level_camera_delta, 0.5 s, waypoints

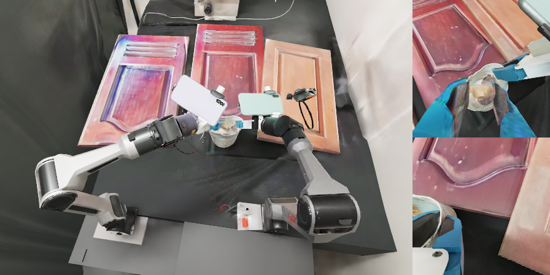R 128 788 491, -27 78 56, 96 22 16, 7. L 38 674 456, 46 66 59, 79 0 -61, 24. Camera 883, -1 88 48, 100 1 0

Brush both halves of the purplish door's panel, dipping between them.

R500500500500500500498 L489421496498526502476
